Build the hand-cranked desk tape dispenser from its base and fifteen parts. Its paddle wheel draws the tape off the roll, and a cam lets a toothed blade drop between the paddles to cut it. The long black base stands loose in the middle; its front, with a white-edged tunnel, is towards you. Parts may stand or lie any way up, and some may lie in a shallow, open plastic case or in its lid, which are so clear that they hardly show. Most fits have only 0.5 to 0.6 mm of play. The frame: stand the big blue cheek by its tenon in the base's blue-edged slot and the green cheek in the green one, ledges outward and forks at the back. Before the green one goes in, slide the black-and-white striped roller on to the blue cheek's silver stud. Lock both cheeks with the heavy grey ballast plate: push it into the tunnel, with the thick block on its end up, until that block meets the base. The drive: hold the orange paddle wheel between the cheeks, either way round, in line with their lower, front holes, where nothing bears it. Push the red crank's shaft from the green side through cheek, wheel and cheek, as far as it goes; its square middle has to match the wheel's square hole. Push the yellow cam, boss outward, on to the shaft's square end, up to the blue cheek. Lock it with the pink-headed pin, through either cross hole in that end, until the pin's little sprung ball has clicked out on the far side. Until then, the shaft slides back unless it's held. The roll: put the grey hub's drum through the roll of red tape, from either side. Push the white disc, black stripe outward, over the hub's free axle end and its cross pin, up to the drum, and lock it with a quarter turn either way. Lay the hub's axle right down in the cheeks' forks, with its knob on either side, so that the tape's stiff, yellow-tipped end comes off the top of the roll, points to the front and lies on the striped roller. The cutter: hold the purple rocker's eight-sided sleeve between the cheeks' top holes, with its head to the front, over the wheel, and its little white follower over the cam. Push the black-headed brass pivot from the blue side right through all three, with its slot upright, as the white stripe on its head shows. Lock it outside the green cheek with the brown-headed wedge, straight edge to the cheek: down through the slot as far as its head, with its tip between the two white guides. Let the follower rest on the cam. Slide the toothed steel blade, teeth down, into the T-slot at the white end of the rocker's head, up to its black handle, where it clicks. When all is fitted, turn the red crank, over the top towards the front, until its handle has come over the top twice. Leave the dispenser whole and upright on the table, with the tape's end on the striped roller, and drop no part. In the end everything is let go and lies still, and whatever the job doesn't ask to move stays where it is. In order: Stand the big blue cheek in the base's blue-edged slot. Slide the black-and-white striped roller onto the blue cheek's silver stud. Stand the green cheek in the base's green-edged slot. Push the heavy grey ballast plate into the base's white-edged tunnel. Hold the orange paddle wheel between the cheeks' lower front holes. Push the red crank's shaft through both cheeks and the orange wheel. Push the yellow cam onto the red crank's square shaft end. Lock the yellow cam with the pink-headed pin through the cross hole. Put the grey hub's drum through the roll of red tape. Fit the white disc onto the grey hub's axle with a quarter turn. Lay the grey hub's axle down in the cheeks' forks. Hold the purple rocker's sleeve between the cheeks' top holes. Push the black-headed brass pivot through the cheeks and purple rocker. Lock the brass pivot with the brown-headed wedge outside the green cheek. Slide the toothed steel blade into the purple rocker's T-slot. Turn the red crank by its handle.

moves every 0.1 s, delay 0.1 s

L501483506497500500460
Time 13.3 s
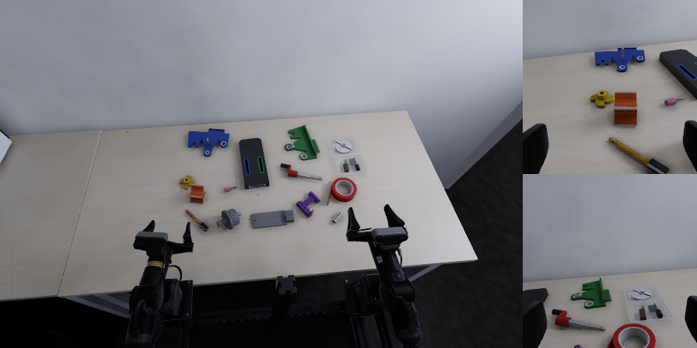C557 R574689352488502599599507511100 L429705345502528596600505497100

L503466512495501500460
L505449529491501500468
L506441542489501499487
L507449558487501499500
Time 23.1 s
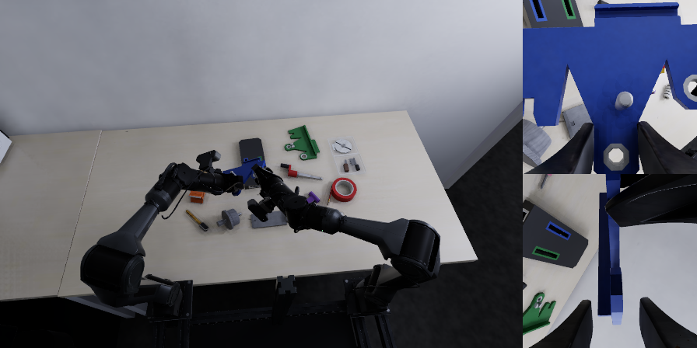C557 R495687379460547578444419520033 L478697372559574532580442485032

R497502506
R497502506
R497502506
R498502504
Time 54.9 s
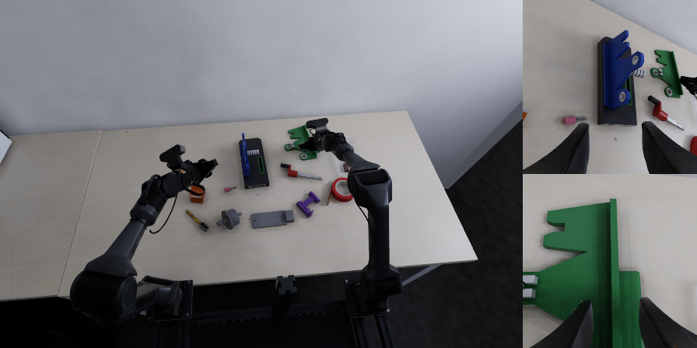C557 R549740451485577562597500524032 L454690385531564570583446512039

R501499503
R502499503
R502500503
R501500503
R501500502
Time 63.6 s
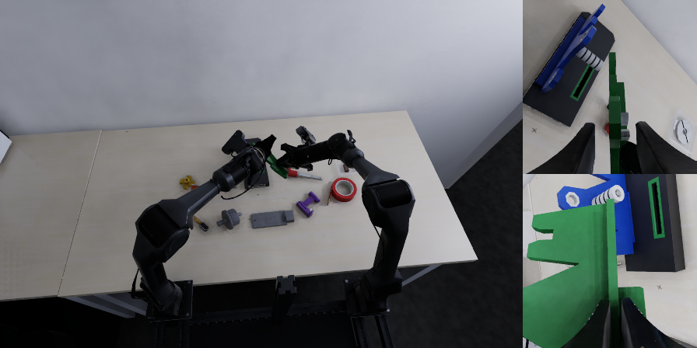C557 R511710404423562515563578500007 L494693400509574566566446552030

L500500499500500500470
L500500499500500500484
L500500500500500500493
L500500500500500500493
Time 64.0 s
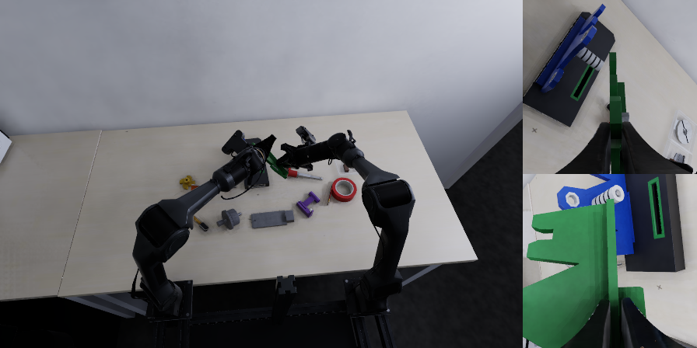C557 R511710404423562515563578500007 L494693400509574566566446552008

L500500500500500500493
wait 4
R500501500500500500514
R500501500500500500507
hold
R501502500 L501498500
R501503500 L501497500
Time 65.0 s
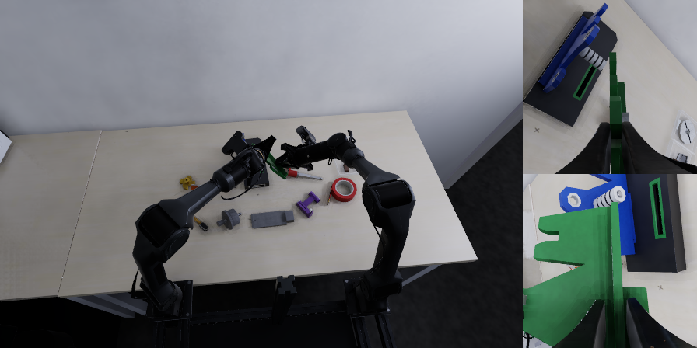C557 R511710404423562515563578500014 L494694400508575566566447552008

R500502500 L501497500
R500502500 L501497500
L501497501
L501497501
L501498501
L501498500
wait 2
R507496499
R514490499500501499500
R524484498503500499500 L506502514503506509493
R534480499505500499500 L512505529505511518493
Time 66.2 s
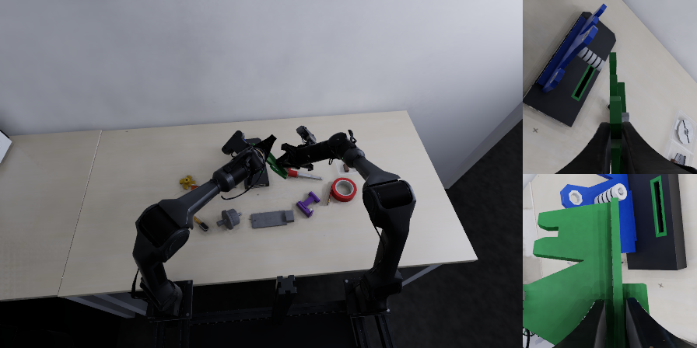C557 R513708403423562515563578501014 L495693401508574567567446552008

R541486506515498499500 L518510545508517530493
R543493512524496498500 L520516554509520538493
R542503517530495495500 L515523554508520541493
R541508521532496494500 L510527551508519542493
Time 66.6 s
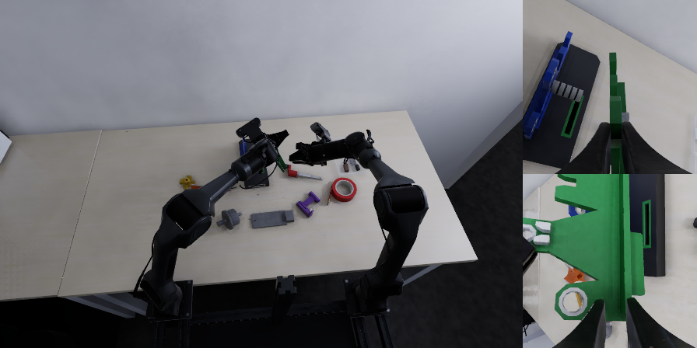C557 R525705405422558523562576520014 L501697418497569572590470532008

R537508520530498492500 L498531535505515533493
R535507518527500492500 L488533522503511525493
R524503512517501494500 L483527509501506514493
R514499508509502497500 L481522504501503507493
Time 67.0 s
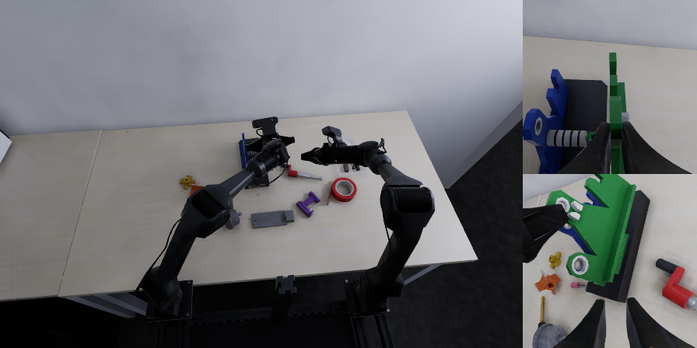C557 R535709410425555536566563542014 L500708427488565575599499517008

R508497505504502499500 L485514502501501503493
R506497503 L492504501
R506498503 L497496501
R505498502 L499494500
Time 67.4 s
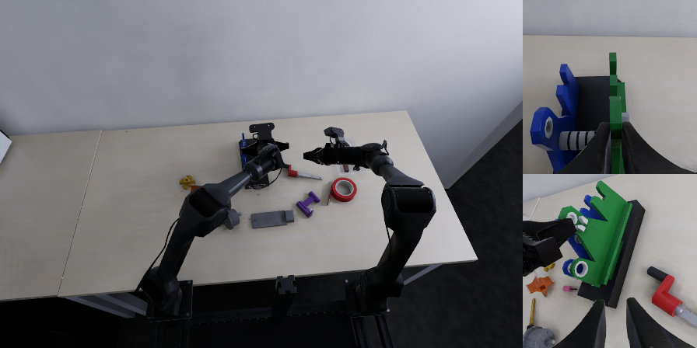C557 R536708411425554538566561544014 L496712427487565575599501516008

R504498502 L498495500
R503499502 L498497500
R502500501 L498498500
L498499500
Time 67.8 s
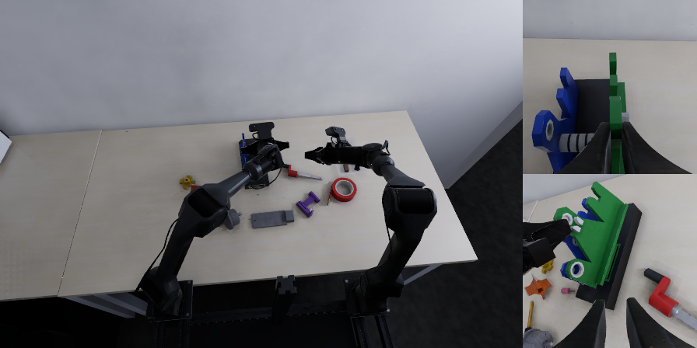C557 R537708412426554539567561543014 L496711427487564576599501516008

hold
hold
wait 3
L497501500
L495502500
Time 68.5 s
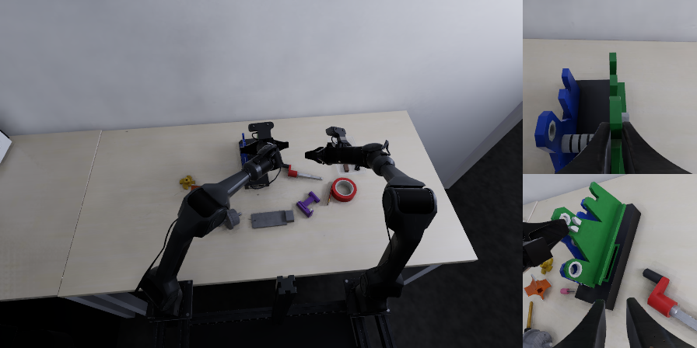C557 R537708412426554540567561543014 L496711427487564576599501516008

L495502500
L497501500
L500502500
L501503500
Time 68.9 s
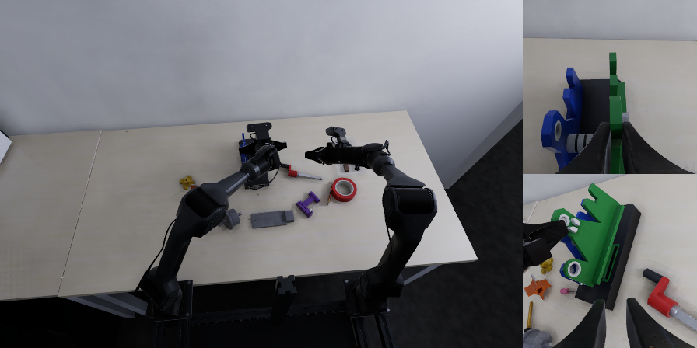C557 R537708412426554540567561543014 L494711427487564576599501516008

L501504500
L501505500
L501504500
L500504500
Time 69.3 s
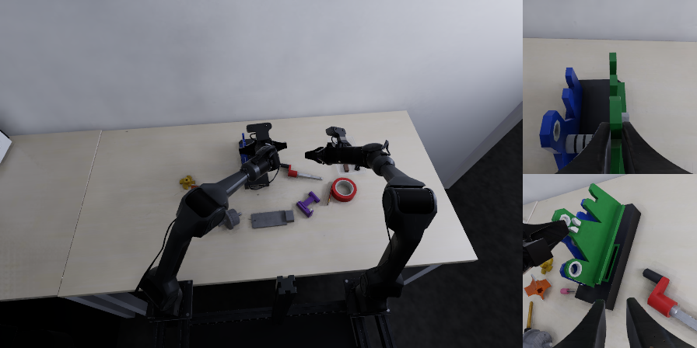C557 R537708412426554540567561543014 L494712427487564576599501516008

L500504499
L500504499
L500503500
L501502500
